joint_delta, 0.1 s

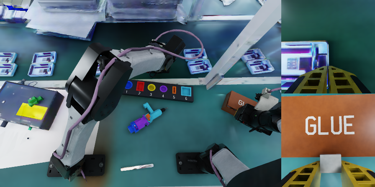R joints -53 67 32 -36 -8 -21, 156 -403 53, 31 -19 -93, -52 -85 0, 26. L joints -43 131 96 -32 -24 -37, 421 -74 24, 54 5 -84, 0 -100 -6, 1. Camera 22 2 590, 41 -1 -91, -2 -100 0

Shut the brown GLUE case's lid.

R501498501497501501520 L500500500500500500514
